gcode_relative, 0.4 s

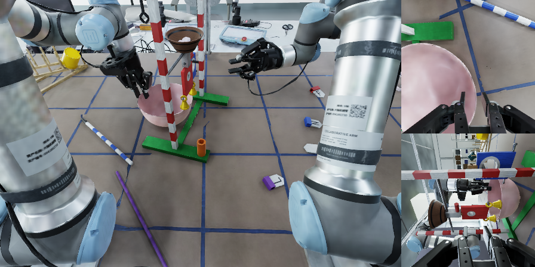R 532 -96 199, -32 95 0, -1 0 -100, 31. L 513 229 96, -4 -14 -99, 27 95 -15, 33. Camera -133 -7 579, 68 2 -73, 2 -100 -2

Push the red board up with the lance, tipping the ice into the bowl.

T1 G91 G1 X0.0 Y0.0 Z0.0 A0.0 B0.0 C0.0 S31.8
T2 G91 G1 X-40.3 Y74.4 Z1.5 A0.9 B-0.1 C21.6 S32.4
